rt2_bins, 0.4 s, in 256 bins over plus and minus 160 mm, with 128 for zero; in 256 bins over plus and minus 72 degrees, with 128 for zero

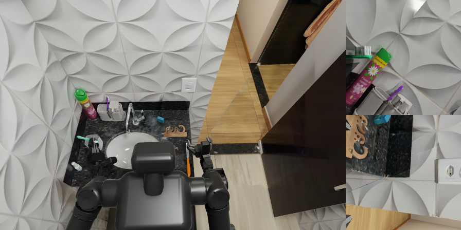R 358 -228 106, 95 15 -28, 16 -99 2, 107. L 313 354 183, 94 26 20, 31 -53 -79, 5. Camera -154 -47 1223, 51 -3 -86, -3 -100 2

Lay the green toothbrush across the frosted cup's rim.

0 128 128 128 128 128 128 0 132 121 112 151 142 136 255
